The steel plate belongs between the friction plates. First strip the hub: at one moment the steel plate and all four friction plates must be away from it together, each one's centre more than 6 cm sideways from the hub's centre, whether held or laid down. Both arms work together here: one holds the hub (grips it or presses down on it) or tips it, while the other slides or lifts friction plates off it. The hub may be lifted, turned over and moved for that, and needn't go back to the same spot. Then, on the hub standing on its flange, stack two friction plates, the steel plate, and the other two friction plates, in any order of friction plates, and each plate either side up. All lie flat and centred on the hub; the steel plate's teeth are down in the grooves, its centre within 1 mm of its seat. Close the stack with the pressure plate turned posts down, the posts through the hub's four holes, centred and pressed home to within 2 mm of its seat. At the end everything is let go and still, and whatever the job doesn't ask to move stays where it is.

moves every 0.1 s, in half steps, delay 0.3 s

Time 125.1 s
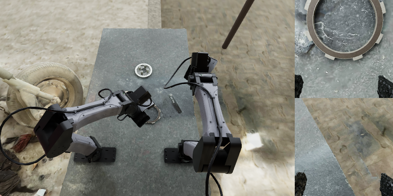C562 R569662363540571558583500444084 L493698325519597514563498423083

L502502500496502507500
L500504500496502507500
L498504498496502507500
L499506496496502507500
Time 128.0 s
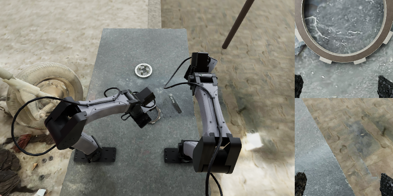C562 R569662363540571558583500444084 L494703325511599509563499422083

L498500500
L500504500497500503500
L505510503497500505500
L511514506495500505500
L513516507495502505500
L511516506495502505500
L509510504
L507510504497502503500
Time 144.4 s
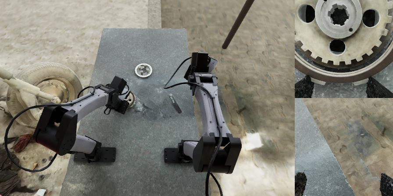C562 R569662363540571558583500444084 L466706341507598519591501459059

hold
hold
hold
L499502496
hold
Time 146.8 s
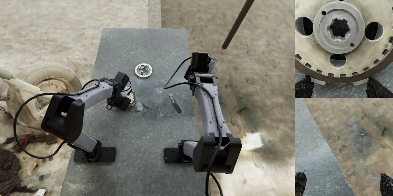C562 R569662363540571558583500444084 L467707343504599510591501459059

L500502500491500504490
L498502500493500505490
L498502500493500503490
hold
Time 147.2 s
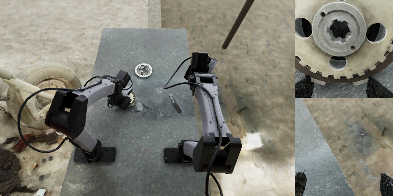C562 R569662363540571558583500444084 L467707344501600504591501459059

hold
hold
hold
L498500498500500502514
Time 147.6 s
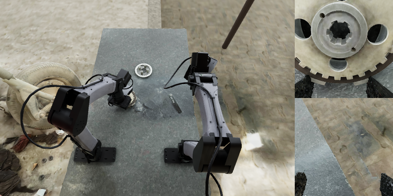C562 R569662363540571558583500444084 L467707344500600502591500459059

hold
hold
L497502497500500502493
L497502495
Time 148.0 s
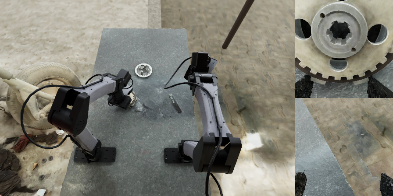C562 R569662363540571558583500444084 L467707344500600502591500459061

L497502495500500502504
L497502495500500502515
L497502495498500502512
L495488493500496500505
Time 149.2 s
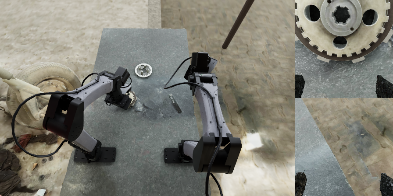C562 R569662363540571558583500444084 L466699342501600502591500459080

L517422514498468461495
L521422519499466459495
L522418519499466457500
L526416522501466455500
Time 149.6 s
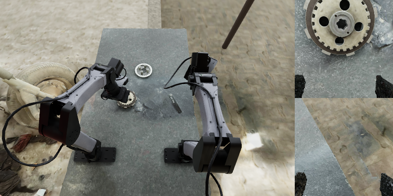C562 R569662363540571558583500444084 L467687345514599504594488469077

L526416522502466453500
L528414531506468454495
L528410539510470453495
L526426532510478461500
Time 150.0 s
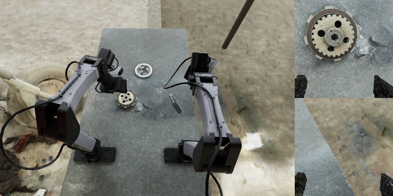C562 R569662363540571558583500444084 L469677351531595509594471485074

L524426530510476461500
L526420532509474459500
L522410540513472458495
L517404545517474461495
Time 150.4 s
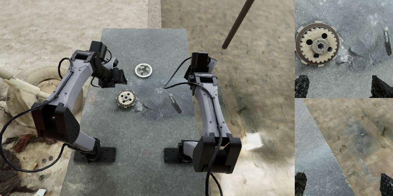C562 R569662363540571558583500444084 L470668356545588515589455498070

L517402543517474459495
L521398543518472455500
L525398544516470452500
L527394547515470450500
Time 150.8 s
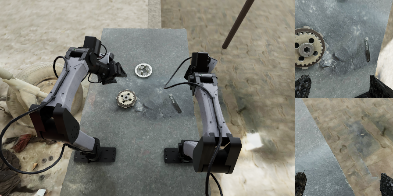C562 R569662363540571558583500444084 L471660360555581522581442509065

L527394553513468448495
L528396559511466447495
L523412546511472457500
L516426530510480465500
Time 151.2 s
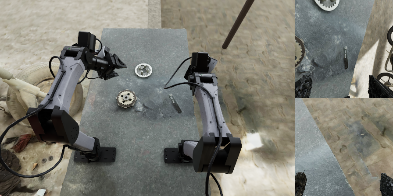C562 R569662363540571558583500444084 L473651366565570531567429521062

L511440515511490476500
L509450508514494485500
L507456504515498489500
L507458504516500491500
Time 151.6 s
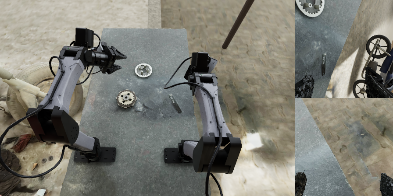C562 R569662363540571558583500444084 L475645372570560539551420532059

R477520509498498502500 L505458503518500492500
R455538519496496501500 L505458503518500492500
R455542519494498501500 L505458503518500492500
R446544523498498498500 L506460501518502492500
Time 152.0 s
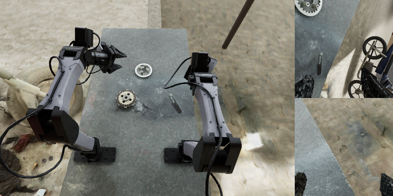C562 R569662363540571558583500444084 L476644372570559540548419534059

R444538523503502497500 L506460501518502494500
R435532525508500493500 L506462501516502493500
R432524532511502494500 L506462501518502494500
R433514537513502495500 L506462501518502494500
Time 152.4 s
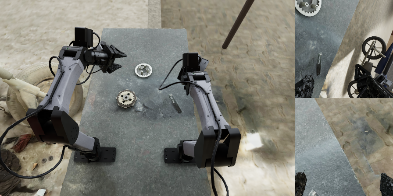C562 R562667365537574557585498447084 L476644372571558540547419534059

R432508541515504495500 L506462501518502494500
R432510541515502495500 L506462501518502494500
R430508542517502496500 L506462501518502494500
R430504542519502498500 L505466503516500493500
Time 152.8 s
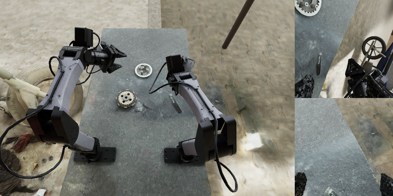C562 R547672370535572560588497452084 L476644372571558540547419534059

R427504544519502498500 L503480505509500496500
R425504545519502498500 L501496504
R425506543517502498500 L501506504
R424508541517502498500 L501506504
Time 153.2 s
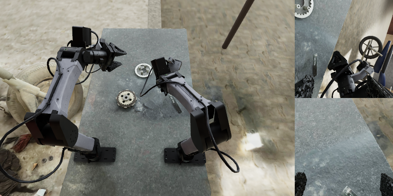C562 R537677373535570562589495455084 L476639372572554543546416529059

R424508539517502498500 L501506504
R426508537515502497500 L501506504
R424512539515500497500 L501506504
R422514538515500497500 L501506504
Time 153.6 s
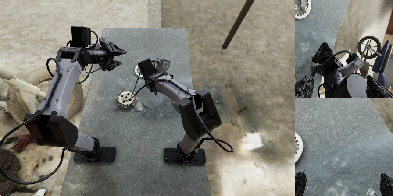C562 R523682378534566566591494459084 L476638372572553544545415527059

R425514535515500497500 L501506504
R426520537513500497500 L501506504
R452510531513502497500 L500508502
R475500521511504498500 L500508502
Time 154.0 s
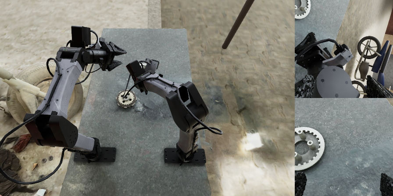C562 R510686383533564570592494462084 L476638372572553544545415527059

R494492511509506498500 L500508502
R496488509508506500500 L500508502
R496490509506504499500 L500508502
R496494507506504499500 L500508502
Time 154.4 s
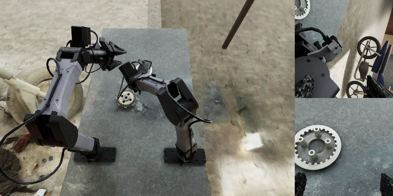C562 R503689386533561572593494463084 L476638373572553545545415527059

R496494507506504499500 L500508502
R496494507506504499500 L500508502
R496494507506504499500 L500508502
R496494507504504499500 L500508502
R494496507 L500508502
R495498505 L500506502
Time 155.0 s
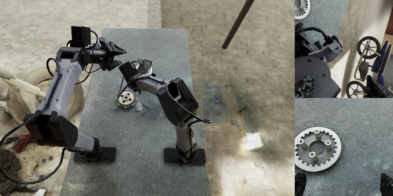C562 R503688386533561572593494462084 L476638373572553545545415527059

R497502503
R498502502
hold
hold
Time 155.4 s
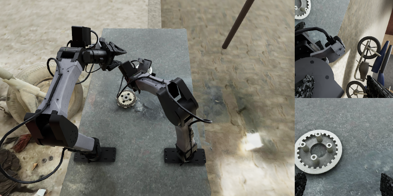C562 R503688387533560573592496462084 L476639373572553544545415528059

hold
hold
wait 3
L503502497
L503502497
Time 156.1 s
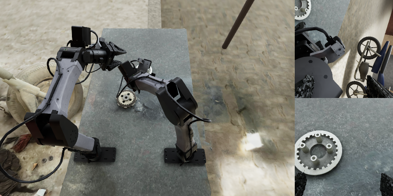C562 R503688387534559573592495461084 L476639373572553545545415528059

L503502497
hold
L495490485500504500500
L487480473500506502500
L475468466500504502500
L461454463
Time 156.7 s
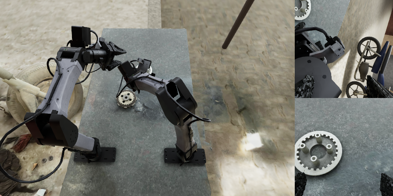C562 R503688387534559573592495461084 L476639373572553545545415528059

R490508510501500496500 L456446456
R475516519504500493500 L456444449502506500500
R460528532502498492500 L467458456502504498500
R457534536501496494500 L477462464
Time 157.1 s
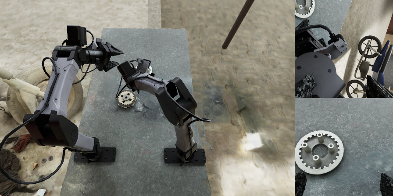C562 R502687387534559573592495461084 L472637371572554543545416529059

R466528536 L486468472506502499500
R480520535502496500500 L492466478508502500500
R488514534503496505500 L496466481508502500500
R495512534503496507500 L498466481508502500500
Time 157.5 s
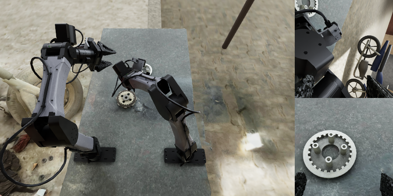C562 R496692392535558574592493462084 L466634368573554543544416531059

R494510529503496507500 L500468482508500502500
R498510530501496506500 L498468483508500502500
R496510530501496506500 L498468483508500502500
R496510530501496506500 L499468484510500502500
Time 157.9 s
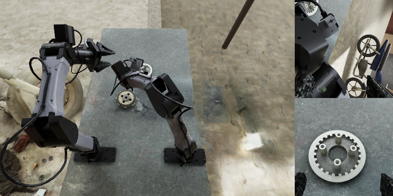C562 R493694396535557574592493462084 L465634367573554542544416531059

R496512528501496506500 L499468484510500502500
R496512526501496506500 L499466484510500502500
R498512526501494506500 L498468483510500502500
R497510522501494506500 L499468485510500502500
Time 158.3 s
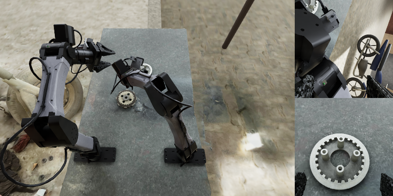C562 R493695398534557574592494462084 L465634367573554542544416531059

R496508518501494506500 L499468485510500502500
R495506513501496506500 L499468485510500502500
R495506513501496504500 L497468485510500502500
R497506512501496504500 L498466483510500502500
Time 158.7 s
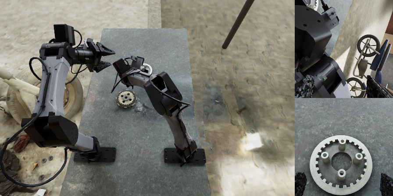C562 R493696400534557575592495462084 L465634367573554542544416531059

R497508512501496504500 L499468485508500502500
R497506512501496504500 L499472487508500502500
R497506512499496504500 L498476489506500501500
R498508510499496504500 L498478489
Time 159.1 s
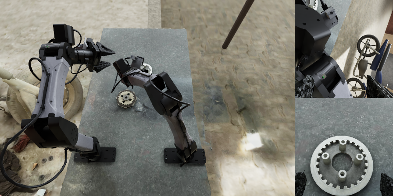C562 R493696400534557575592496462084 L465633367573553542544415530059

R498508510499496504500 L498478489506500501500
R498508510499496504500 L498478489
R498508510499496504500 L498478489
R498508510499496504500 L498478489
R498508510499496504500 L498478489
R498508510499496504500 L498480489
R498506510 L498484491
R501504506 L499492496
R499504504
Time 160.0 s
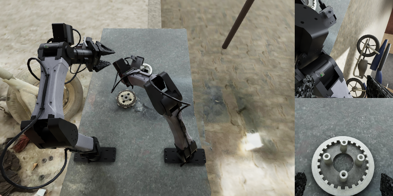C562 R493696401533557575592497462084 L465632366573553543544415529059

hold
hold
hold
hold
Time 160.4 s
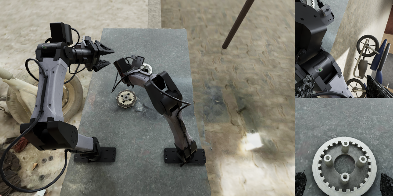C562 R493697402532558575593498463084 L465630365573552544544415528059

hold
hold
hold
hold
R503506507
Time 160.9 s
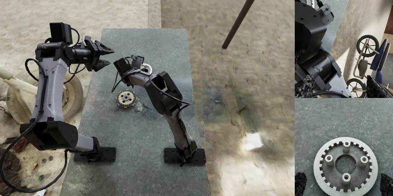C562 R493697402531558575593498463084 L465630365573552544544415527059

R505512513500498500500
R509520524
R511522535
R511522535
R507516534
R500502527
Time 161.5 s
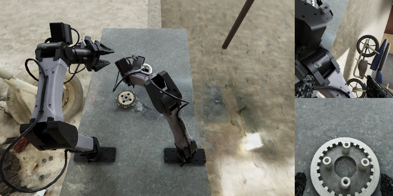C562 R494700404531558575593497464084 L465630365573552544544415527059

R495494525505500505500
R493494523505500505500
R494494519
R499500516
